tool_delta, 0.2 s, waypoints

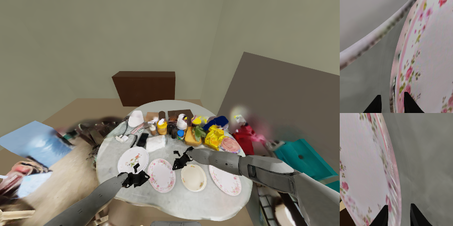R 36 854 304, -63 72 -29, 65 69 30, 21. L -171 855 237, 57 78 25, 71 -62 32, 21. Base. Camera 880, 0 64 77, 100 0 0

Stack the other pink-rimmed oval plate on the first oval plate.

R500500506500500500501 L500501506500500500501
